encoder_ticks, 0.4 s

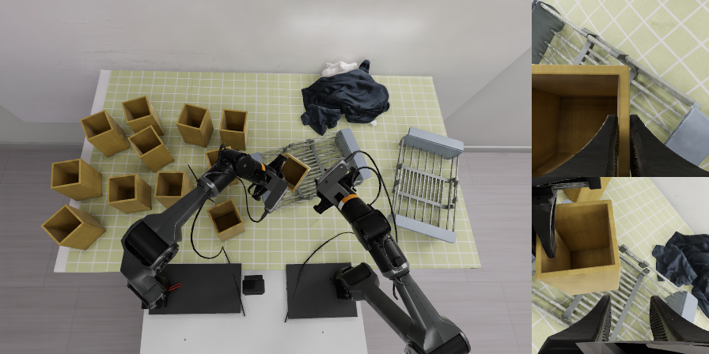R joints 25 52 -49 -9 39 -25, 266 -199 252, 74 23 -64, 60 -66 46, 31. L joints -40 107 -93 -32 57 104, 277 -94 176, 3 -59 -81, -70 56 -43, 6. Camera 3 0 982, 35 -5 -94, -4 -100 4
2333,2638,1494,1946,2495,1767,31,1588,3263,995,1679,2702,3230,6

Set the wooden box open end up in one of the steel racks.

2344,2668,1493,1935,2450,1734,30,1565,3272,981,1699,2658,3250,0
